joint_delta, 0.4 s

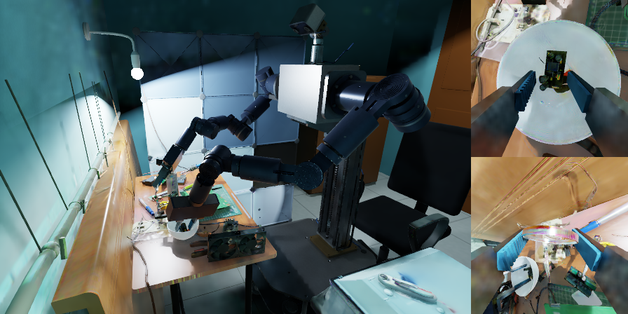R joints 147 -106 38 46 18 -51 -110, 652 -59 141, 64 37 -68, -9 -84 -54, 58. L joints -130 -99 134 -54 -32 63 45, 580 114 40, 24 -43 -87, -97 -17 -18, 42. Camera 678 926 599, -32 -88 -34, -94 34 0

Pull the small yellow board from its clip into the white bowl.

R500500500500500500500459 L500511500452500537480497
